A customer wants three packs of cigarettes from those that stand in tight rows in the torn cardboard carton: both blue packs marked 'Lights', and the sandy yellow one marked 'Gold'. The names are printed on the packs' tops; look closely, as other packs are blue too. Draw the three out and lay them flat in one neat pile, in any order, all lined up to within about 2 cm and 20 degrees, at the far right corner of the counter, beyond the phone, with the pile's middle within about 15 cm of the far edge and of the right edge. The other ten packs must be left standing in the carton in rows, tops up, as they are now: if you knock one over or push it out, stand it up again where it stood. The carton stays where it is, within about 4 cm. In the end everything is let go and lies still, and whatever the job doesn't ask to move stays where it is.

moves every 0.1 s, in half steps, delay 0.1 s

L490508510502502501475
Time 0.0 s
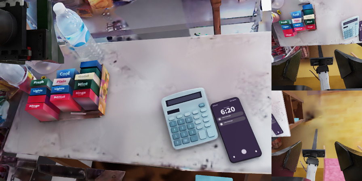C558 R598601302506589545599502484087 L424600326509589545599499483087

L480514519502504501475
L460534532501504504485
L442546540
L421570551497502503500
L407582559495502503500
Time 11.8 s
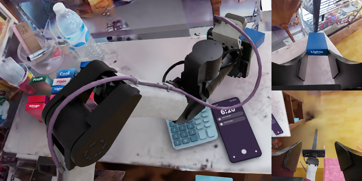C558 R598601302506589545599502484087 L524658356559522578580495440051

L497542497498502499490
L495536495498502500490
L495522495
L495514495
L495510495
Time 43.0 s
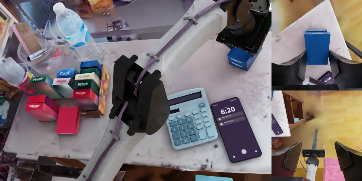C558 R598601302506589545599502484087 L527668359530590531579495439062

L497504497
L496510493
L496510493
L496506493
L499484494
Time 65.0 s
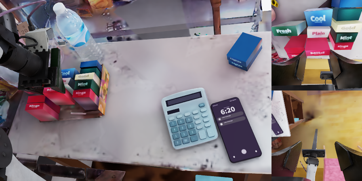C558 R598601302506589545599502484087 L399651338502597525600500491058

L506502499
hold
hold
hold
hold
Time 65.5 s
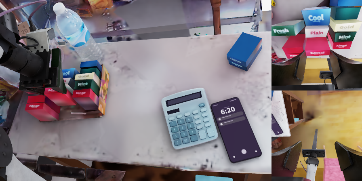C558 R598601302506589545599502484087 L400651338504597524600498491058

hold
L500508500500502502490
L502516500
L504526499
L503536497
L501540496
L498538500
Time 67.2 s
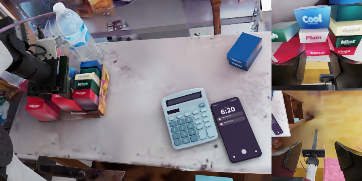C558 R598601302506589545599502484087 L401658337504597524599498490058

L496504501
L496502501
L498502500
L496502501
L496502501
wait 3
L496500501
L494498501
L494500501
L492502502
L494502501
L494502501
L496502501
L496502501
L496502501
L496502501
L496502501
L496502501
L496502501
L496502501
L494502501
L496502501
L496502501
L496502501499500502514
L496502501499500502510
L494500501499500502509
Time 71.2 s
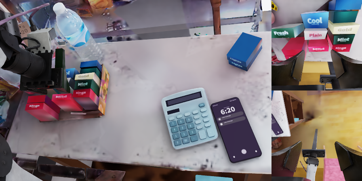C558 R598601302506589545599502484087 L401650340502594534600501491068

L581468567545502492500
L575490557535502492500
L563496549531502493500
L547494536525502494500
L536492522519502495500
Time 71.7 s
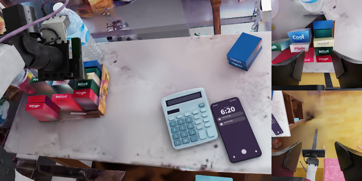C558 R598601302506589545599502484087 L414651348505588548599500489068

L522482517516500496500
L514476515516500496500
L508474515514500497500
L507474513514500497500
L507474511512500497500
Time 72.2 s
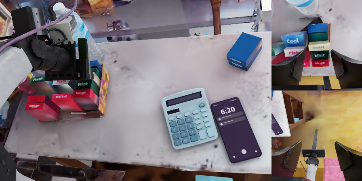C558 R598601302506589545599502484087 L417652349506587549599500488068

L507474511512500497500
L508476508512500497500
L508480506510500498500
L507490504506500499500
L507498503
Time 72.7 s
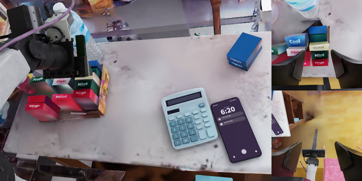C558 R598601302506589545599502484087 L417649350506584554599500489068

L504504501
L502504500
L502504500
L500504498
L500504498
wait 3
L501510504500500500494
L502520510502502500494
L502528510
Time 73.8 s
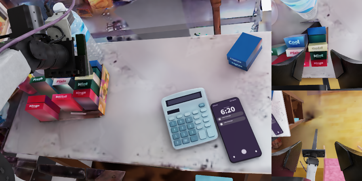C558 R598601302506589545599502484087 L418649350507583555599500488064

L504534509
L502536508
L502538508
L501536504496500501500
L500536502
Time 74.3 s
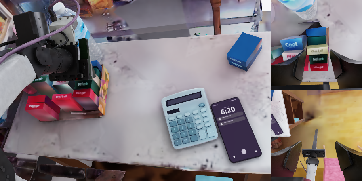C558 R598601302506589545599502484087 L418654351507583556599500488062

L500528502
L499520502
L499514504
L499514504
L499514502
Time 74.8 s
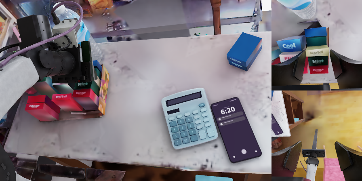C558 R598601302506589545599502485087 L419656351507583556599500488062

L499514502
L498512500
L498506500
hold
hold
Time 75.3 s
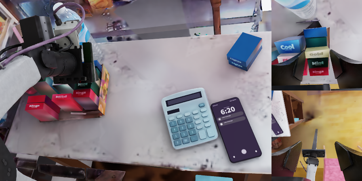C558 R598601302506589545599502485087 L419658351507584554599499487062

hold
L498500500500500500460
L498500500500500500460
L498500500500500500460
L498500500500500500460
L498500500500500500460
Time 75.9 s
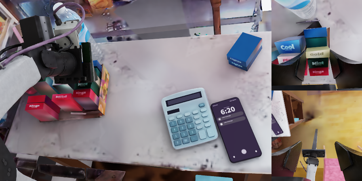C558 R598601302506589545599502484087 L419658351507584554599499487056

L501494498498500499490
L504490493496502499490
L504480491
L504468489
L504458491
L503448493
L503442493
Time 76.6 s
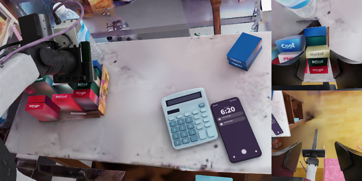C558 R598601302506589545599502484087 L419656350507585553599499487056

L504440493
L504434493
L504430493506502499490
L504424493512502497490
L504418493518502498490
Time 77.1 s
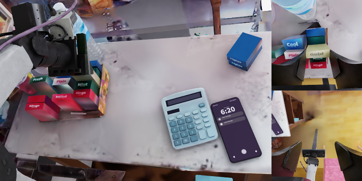C558 R598601302506589545599502485087 L419650351507585553599499487056

L504414491524502497490
L504410493530502495490
L504408491535504492490
L503412487539504491490
L506412490547500491490
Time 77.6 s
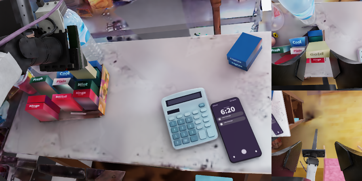C558 R598601302506589545599502485087 L419638350509577563599500486056

L510406498555498491490
L555402518569500486490
L599400537578504484490
L644404545581512479490
L656402546583512477490
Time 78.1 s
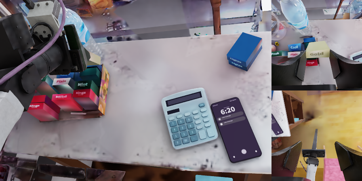C558 R598601302506589545599502485087 L430628350515554583599498483056

L649400541580510473490
L646396536578508472490
L645408530567510470490
L648434525555512473490
L644460520542514476490
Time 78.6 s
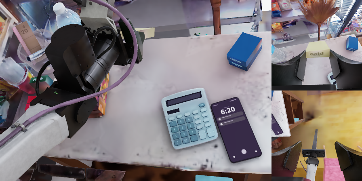C558 R598601302506589545599502485087 L465623354535521591594495465056

L645472516534516478490
L643476514527518482490
L648468517524518480490
L653446524526518478490
L656438526527520475490
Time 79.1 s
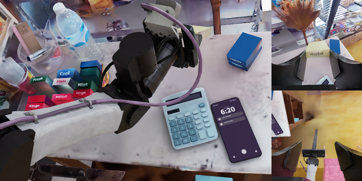C558 R598601302506589545599502485087 L497632354551514585586495450056

L643448524527518473490
L631462523525516474490
L592494518520510479490
L560516513514506482490
L527526508508502490490
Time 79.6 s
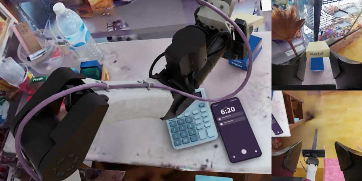C558 R598601302506589545599502485087 L523637357561504579579493439056

L512524507505500495490
L508496506504500493490
L507476504508500492490
L507468504508500490490
L507468504508500490490
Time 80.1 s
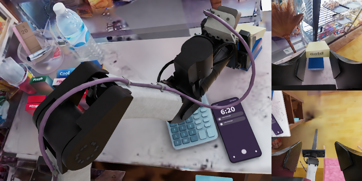C558 R598601302506589545599502485087 L524646358562507578579493439056

L507470504508500492490
L507470504508500492490
L505474503506500492490
L505480503505500495490
L505484503
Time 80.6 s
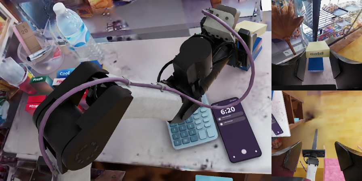C558 R598601302506589545599502485087 L525643358562503579579493439056

L504490501
L502494501
hold
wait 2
L498508500501500498490
L496516501503500495490
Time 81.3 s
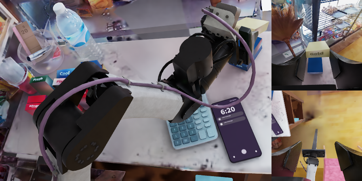C558 R598601302506589545599502485087 L525642358562501578578493438056

L494532501
L490552500
L487558499496500501490
L487556495493500504490
L486542493493500506490
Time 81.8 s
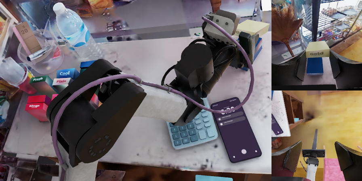C558 R598601302506589545599502485087 L526646359562498578578492438056

L488532493495500503490
L487530495495500505490
L487530495495500505490
L487532495495500505490
L486532493495500505490
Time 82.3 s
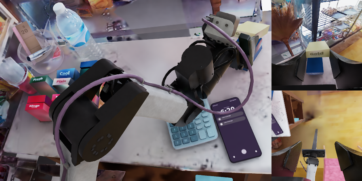C558 R598601302506589545599502485087 L526647359562498578578491438056

L488528494495500505490
L493518497
L496504501
hold
hold
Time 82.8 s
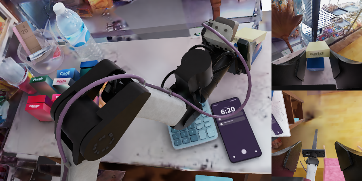C558 R598601302506589545599502485087 L525651357562501578578492438056

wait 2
L495504497502500500508
L492506492503500497500
L491512488
L491520488
L495528489500500502500
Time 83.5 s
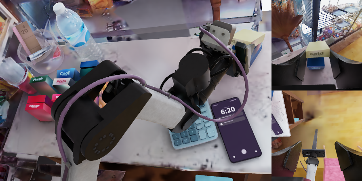C558 R598601302506589545599502485087 L524651356562499579578492438057

L495534489499500504508
L497538488496500507500
L497544488494500508500
L500540490494500508500
L500538490494500510500
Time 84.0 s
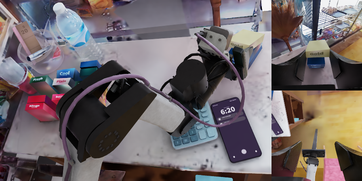C558 R598601302506589545599502485087 L523653355562497578578491438057

L502534489494500510500
L500532492494500510500
L501530494494500508500
L501528494494500508500
L501526494496500507500
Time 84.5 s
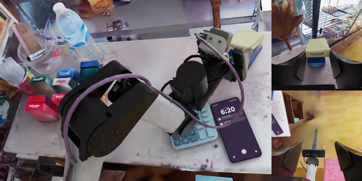C558 R598601302506589545599502485087 L523654355562498578578491438057

L499522496496500507500
L501520496496500507500
L501514496497500505500
L501508498
hold
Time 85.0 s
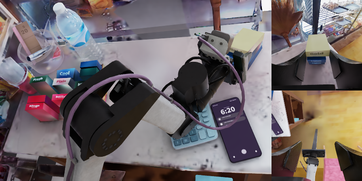C558 R598601302506589545599502485087 L522657355562502579578492439057

L502494500
L502490501
L502490500
L502490500
L502490501
L502490501
L502490501
L502490500
L500490502501500498514
L500490502501500498513
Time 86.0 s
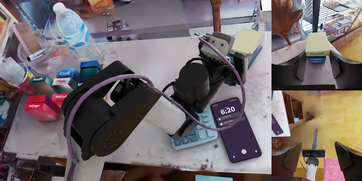C558 R598601302506589545599502485087 L522658354562503579579492439059

L500490502501500498509
L500490500
L502492500
L500490502
L500480498
L497470497500500500500
L489456486488500509500
L480440476478502519500
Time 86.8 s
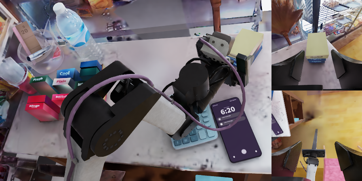C558 R598601302506589545599502485087 L522658354562504579579493439070

L456422459462498531500
L434424445448494543500
L389456435436482552500
L356486435429470557500
L334494440431462555500
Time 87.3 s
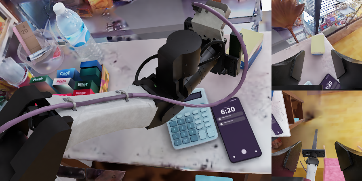C558 R598601302506589545599502485087 L513637347558527577581495442070

L325490444434458550500
L320474449436454542500
L321456447441454536500
L329444443441454530500
L332440438443456528500
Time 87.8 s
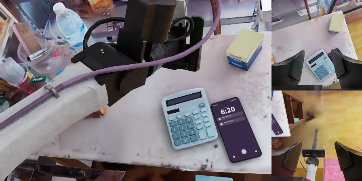C558 R598601302506589545599502485087 L487627341531562572592499462070

L343438442446458523500
L354440444449460518500
L379452454458466512500
L404470465461470507500
L435490476468478505500
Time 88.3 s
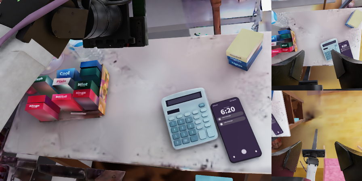C558 R598601302506589545599502485087 L462609339509576564599501485070

L458494487478484501500
L474500485484490500500
L482502484487492499500
L486504485489494498500
L489504486489494498500
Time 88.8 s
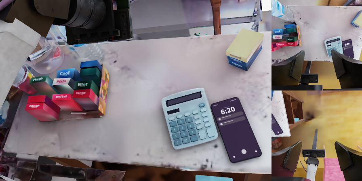C558 R598601302506589545599502485087 L457607339504580560600502491070

L489504486491494498500
L489504486491494498500
L491502490491494498500
L494500493494496499500
L497500497
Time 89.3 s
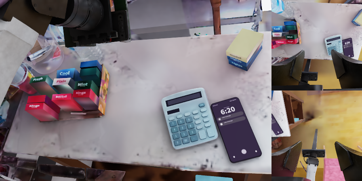C558 R598601302506589545599502485087 L456607337503582557600501493070

L497504497
L500504498
hold
hold
hold
